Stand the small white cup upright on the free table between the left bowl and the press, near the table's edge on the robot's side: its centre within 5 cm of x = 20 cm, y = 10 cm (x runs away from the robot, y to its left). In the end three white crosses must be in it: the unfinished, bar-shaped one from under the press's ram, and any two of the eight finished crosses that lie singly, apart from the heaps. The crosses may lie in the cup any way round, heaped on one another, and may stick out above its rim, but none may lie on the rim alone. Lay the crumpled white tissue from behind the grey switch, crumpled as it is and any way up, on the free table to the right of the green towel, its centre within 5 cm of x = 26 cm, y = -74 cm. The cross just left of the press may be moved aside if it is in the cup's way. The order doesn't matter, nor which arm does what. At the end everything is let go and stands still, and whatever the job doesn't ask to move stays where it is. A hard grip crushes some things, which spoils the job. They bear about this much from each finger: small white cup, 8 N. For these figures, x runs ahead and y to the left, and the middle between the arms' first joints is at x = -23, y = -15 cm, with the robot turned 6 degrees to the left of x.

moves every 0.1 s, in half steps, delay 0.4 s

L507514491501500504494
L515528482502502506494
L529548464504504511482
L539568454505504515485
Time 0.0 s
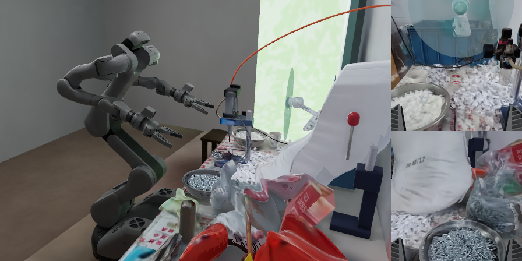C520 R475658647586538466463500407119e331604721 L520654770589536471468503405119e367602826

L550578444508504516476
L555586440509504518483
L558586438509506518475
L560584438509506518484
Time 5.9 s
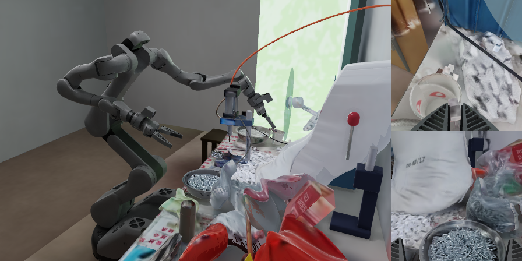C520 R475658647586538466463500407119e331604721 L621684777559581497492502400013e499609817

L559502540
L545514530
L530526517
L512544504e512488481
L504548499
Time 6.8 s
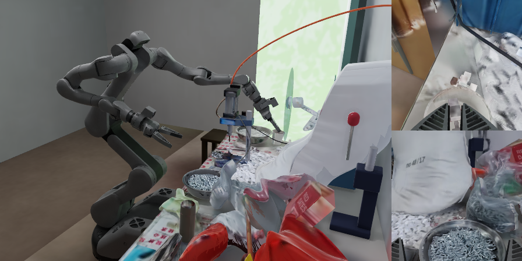C520 R475658647586538466463500407119e331604721 L632696785559581497492503400013e506599811

L501498497500500500507
hold
hold
hold
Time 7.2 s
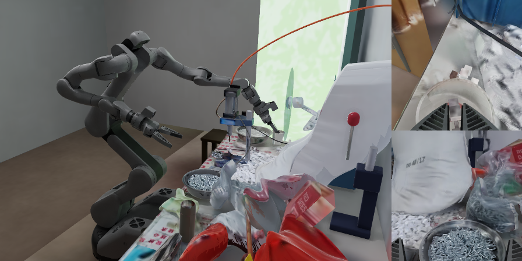C520 R475658647586538466463500407119e331604721 L632700785558581496491502400017e507599809

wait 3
L498486501500498494500
L496472501499498485500
L477472502499498479540
L466474506499496475540
L461494504500496481540
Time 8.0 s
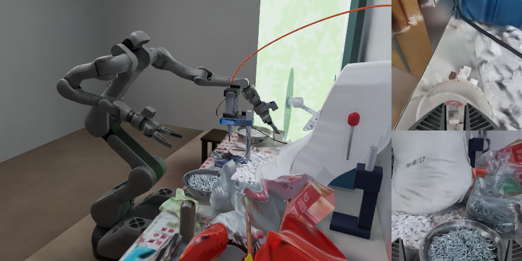C520 R475658647586538466463500407119e331604721 L633698784560580497492502400021e506600811

L462508501500498489540
L478508497501500496535
L490506497499500498518
L497502499498500501506
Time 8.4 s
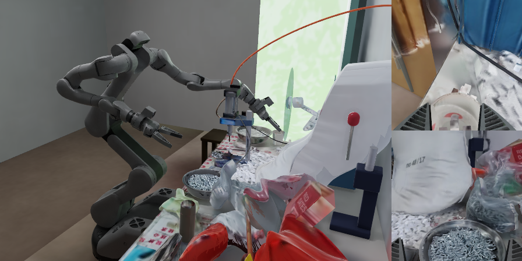C520 R475658647586538466463500407119e331604721 L631690785572570498495502400063e495611822

hold
hold
hold
hold
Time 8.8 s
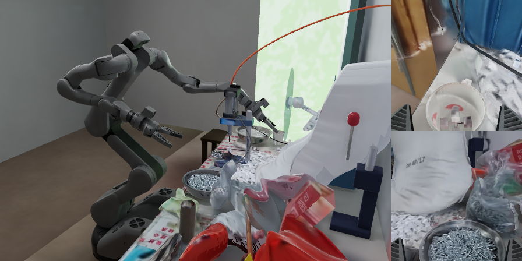C520 R475658647586538466463500407119e331604721 L627691785574567499496502400102e490615826

L506514498
L514528497
L521536499
L525536497
L523530498
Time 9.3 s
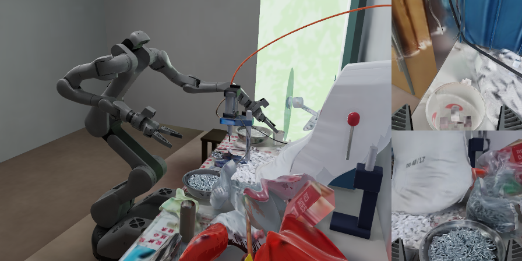C520 R475658647586538466463500407119e331604721 L627691785574567498496502400103e490615825

L518522498
L512508498
L506500498
L504498499
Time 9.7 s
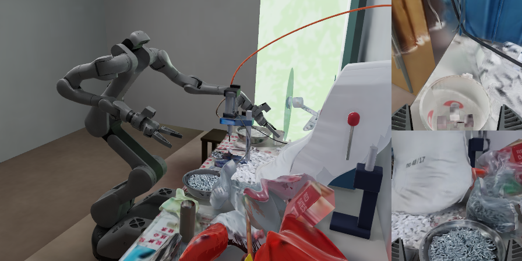C520 R475658647586538466463500407119e331604721 L630699785573568498496502400103e493615821

hold
hold
hold
hold
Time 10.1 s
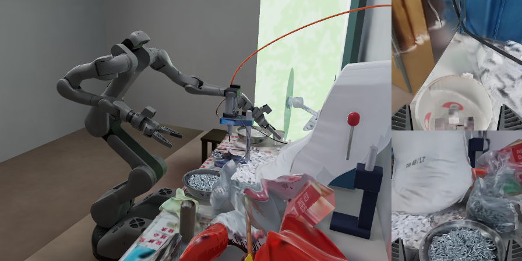C520 R475658647586538466463500407119e331604721 L632701785574568498496501400103e494615819

hold
hold
L500500500502500499489
L500500500502500499489
L501498502500500500495
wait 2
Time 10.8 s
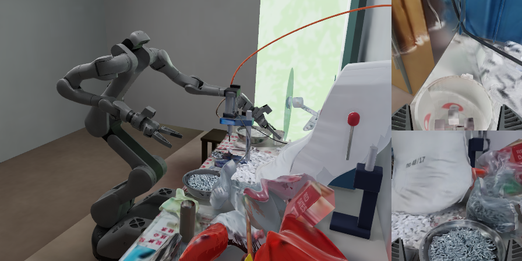C520 R475658647586538466463500407119e331604721 L632701784574567498496502400098e494615819

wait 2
L499478498500502500500
L497458497500504500500
L490430497500506500500
L483414495500508500500
L455422482502512499500
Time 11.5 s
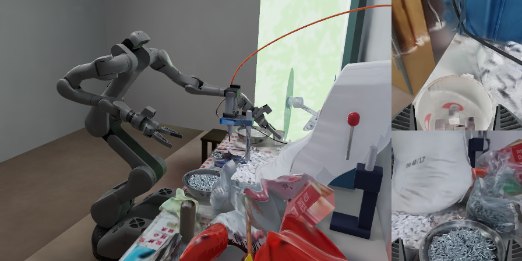C520 R475658647586538466463500407119e331604721 L632700784574567498496502400093e494615820

L423440470503514501500
L391478457501514504500
L374504452501512502500e424546538
L364520447503512503500e420552531
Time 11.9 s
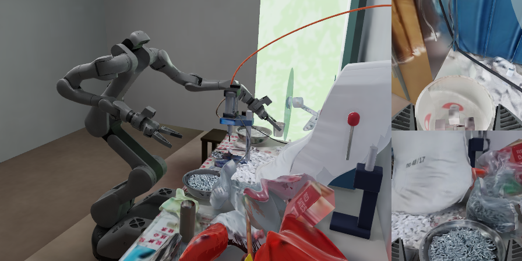C520 R475658647586538466463500407119e331604721 L630684783575566494491501400093e491613826

L357526439502514506500
L362520442499514504500
L365518445501512502500
L363524445501512504500
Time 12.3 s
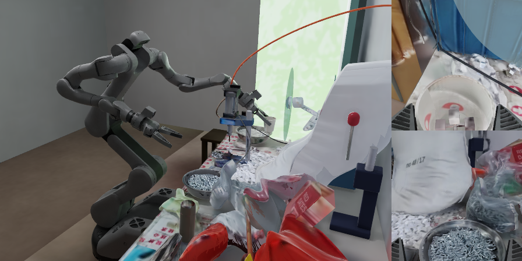C520 R475658647586538466463500407119e331604721 L611676775575566489483502401093e480617835

L364526443499512504500
L370534445499512503500e419536506
L372542446499512503500e415536501
L376548451499512503500
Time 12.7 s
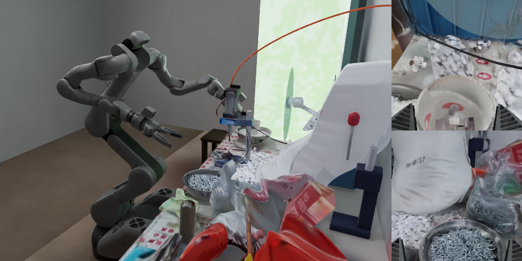C520 R475658647586538466463500407119e331604721 L585678763573566483475503403093e466624840

L382548451499512503500
L411552466499508503500
L439558479e452514496
L467558491e465516491
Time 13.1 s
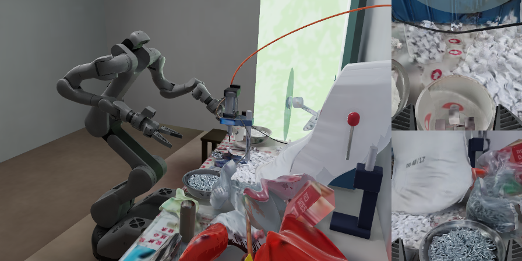C520 R475658647586538466463500407119e331604721 L560683752571566477467503406093e452629841

L479560495
L492546503
L495532504
L499516503501500502516
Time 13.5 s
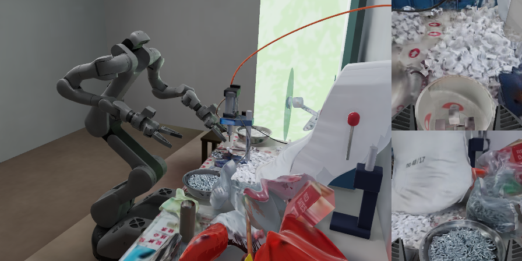C520 R475658647586538466463500407119e331604721 L545693746570566473462503408093e442631842

L499508503503502501516
L498504501500502500510
L498504501
L499506503
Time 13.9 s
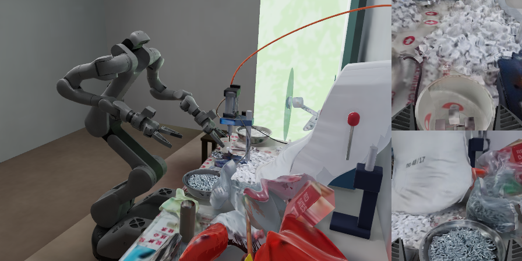C520 R475658647586538466463500407119e331604721 L543700746569567473462502408097e440632842

L501504504e496506495
hold
L497502499
L498502501
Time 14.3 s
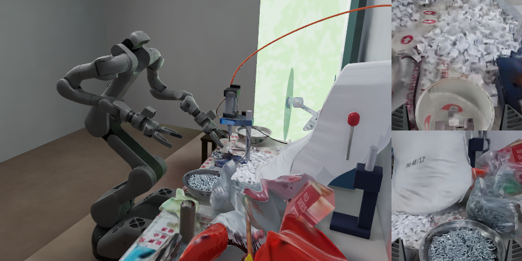C520 R475658647586538466463500407119e331604721 L543701746569567472461502408109e440632842

hold
hold
hold
hold
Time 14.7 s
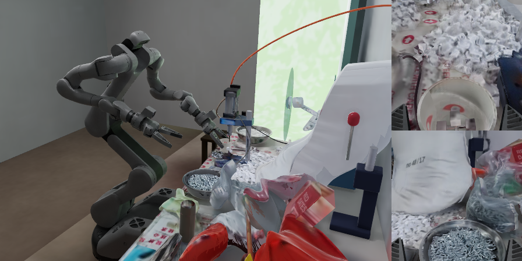C520 R475658647586538466463500407119e331604721 L543701746569567472461502408109e439632842

L496482501
L492466503499502498500
L487444492496506495500
L483432487496510495500
L485452469491528493481
L489478457488542490481
L491498458490546489474
L492502454490546489484
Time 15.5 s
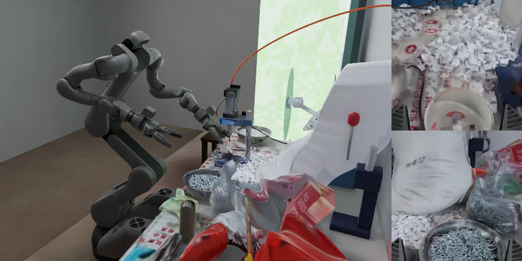C520 R475658647586538466463500407119e331604721 L543692746570565470459502409109e438629845

L498500454487546488476
L500500453486546486484
L501502457487544488482
L507500459487540488490
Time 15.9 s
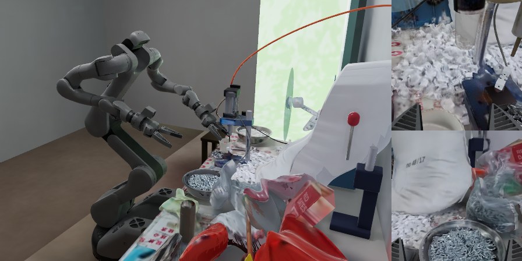C520 R475658647586538466463500407119e331604721 L540687737562556445435498424075e441618853

L512498468489532487487e538522476
L514496474491526488493
L509496478493518492500
L512494485494512494500
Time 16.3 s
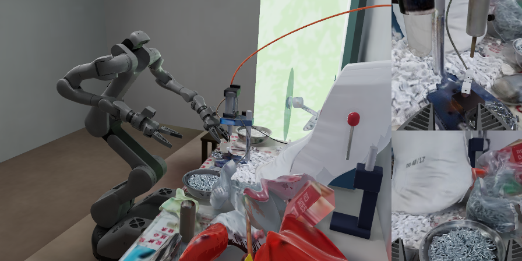C520 R475658647586538466463500407119e331604721 L537689727544546423414498450046e449614853

L507494491497506497500
L507492495
L503494497
L501496497
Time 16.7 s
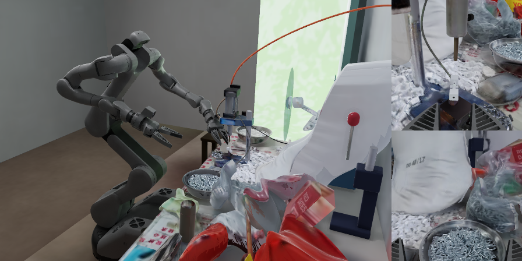C520 R475658647586538466463500407119e331604721 L537690722532539414406501466035e455618849

hold
hold
L507504483499498498500
L512510468499494498500
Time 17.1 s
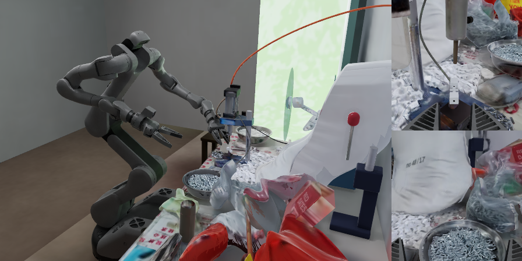C520 R475658647586538466463500407119e331604721 L538689722531538413405501467035e456619848

L518512462498494501500
L519512459
L522510467
L520506474
L514502486501498497472
L507500495501498497472
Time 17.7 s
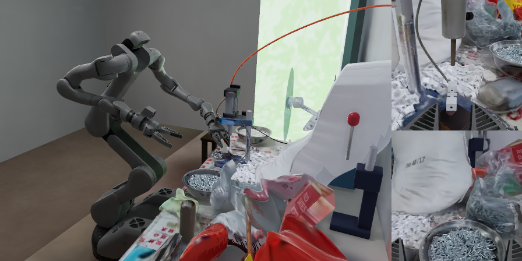C520 R475658647586538466463500407119e331604721 L539692715532538413406501465035e457622845

L501500497500500500489
hold
hold
hold
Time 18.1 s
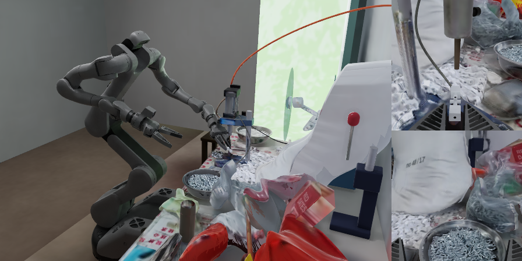C520 R475658647586538466463500407119e331604721 L542693711533538414407502465015e460625841

hold
L496486508503498501490
L493470515
L480470545505498502490
L470480575510498505490
L469492584522492513490
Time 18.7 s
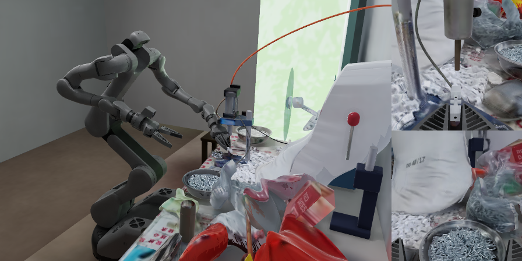C520 R475658647586538466463500407119e331604721 L542693711534539414407502464012e459624843

L470500581533484520490
L472504574539480524490
L475506571542478527490
L484500567541478526490e525494493
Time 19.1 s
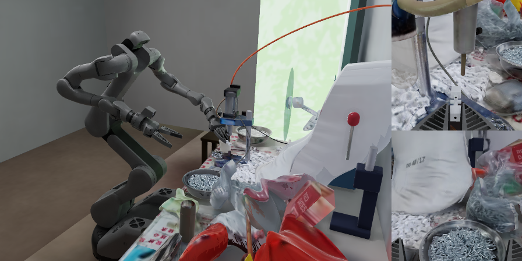C520 R475658647586538466463500407119e331604721 L541686722536543417408502461012e456616850

L497490563537478521490e541514479
L505480549529482515490
L513478542525486510490
L515482529517490507490
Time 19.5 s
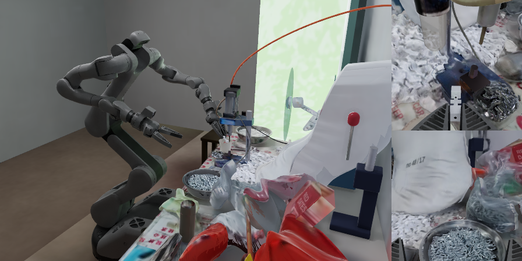C520 R475658647586538466463500407119e331604721 L537687738537570439415498447012e457604855

L517482517511492502490e542464493
L512490509504496501490e525456506
L519490512
L508496504
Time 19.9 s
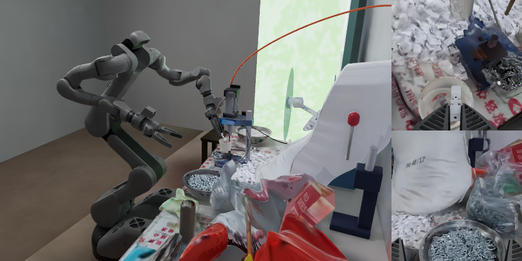C520 R475658647586538466463500407119e331604721 L536686748533585459423500436012e465608850

L504498501
L504498501
L504498501
hold
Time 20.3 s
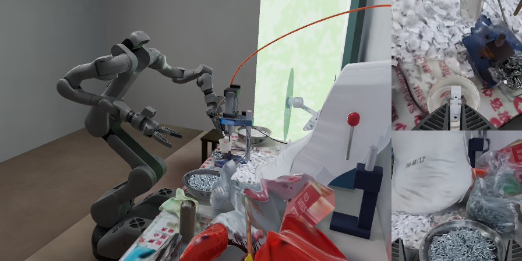C520 R475658647586538466463500407119e331604721 L537684750533587463424501435012e470605849

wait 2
L512512491
L521526482
L515538482e521488493
L509544488e515476501
L504542501
L501538502
L496524499501500502514e509482501
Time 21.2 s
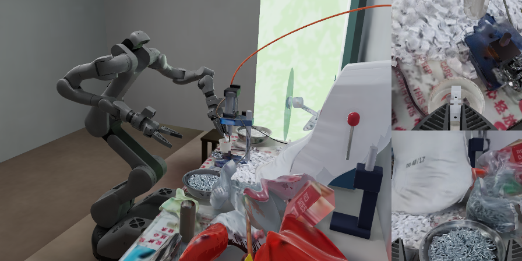C520 R475658647586538466463500407119e331604721 L539690747533587463424501435012e472605848

L495508498501500502509e511474502
L507494502501500497507
hold
L495500498
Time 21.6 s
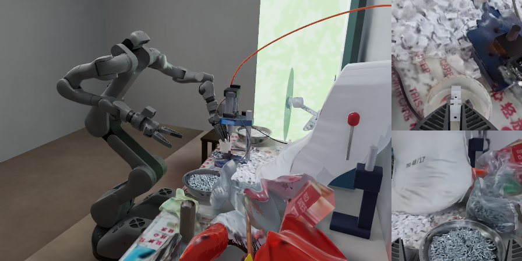C520 R475658647586538466463500407119e331604721 L540697747534587463424502435012e473603848

L495500498
L495500498
L495502498
hold
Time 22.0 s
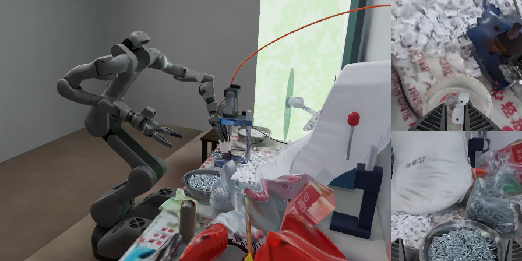C520 R475658647586538466463500407119e331604721 L541697748534587464425502434020e474600848

hold
hold
hold
L498482505499490496500
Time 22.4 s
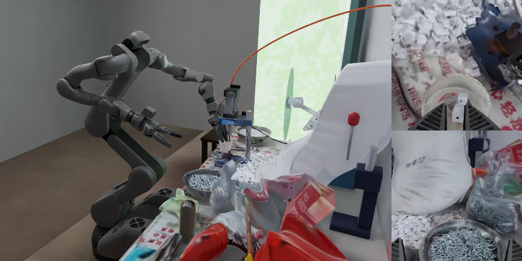C520 R475658647586538466463500407119e331604721 L540697747534587464424502435020e474600848

L495464508497478492500
L511468507495466487500
L529478502492458484500
L558490490489452483511
L579504482489450483511
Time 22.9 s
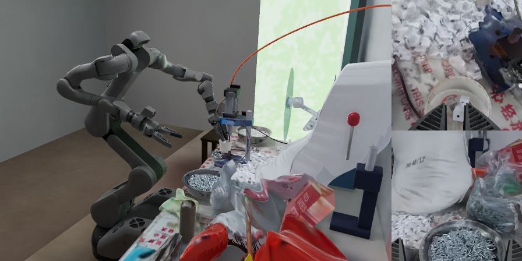C520 R475658647586538466463500407119e331604721 L541693748538586465428504431020e473601848

L599504481490448478507
L602508482489448476500
L569538479489450487500
L566556476487444488500e441620326
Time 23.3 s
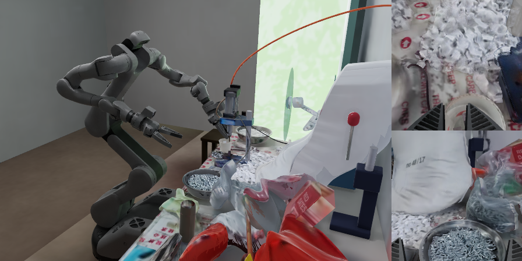C520 R475658647586538466463500407119e331604721 L549691749557579477453507412027e467613845

L554552472487454488500e471566366
L547536477490466489500
L536524489493476492500
L528514496495484493500e489514440
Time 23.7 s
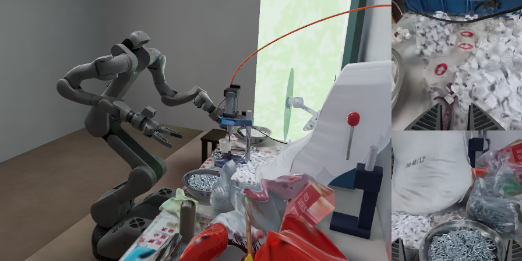C520 R475658647586538466463500407119e331604721 L570693749575567496488508401031e458641822

L517506500499492496500e485510459
L498508490
hold
hold
